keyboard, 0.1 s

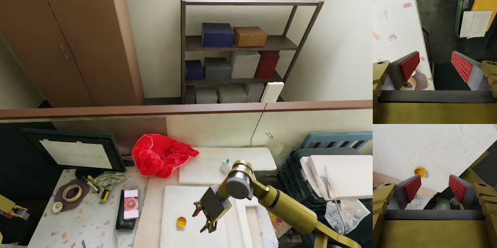R 67 812 222, -33 93 -17, 46 0 -89, 57. L -750 887 264, 0 100 -1, -100 1 9, 63. Base. Camera 983, 1 72 70, 100 -2 0

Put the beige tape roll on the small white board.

R> z2 B 1 -1 -0.5
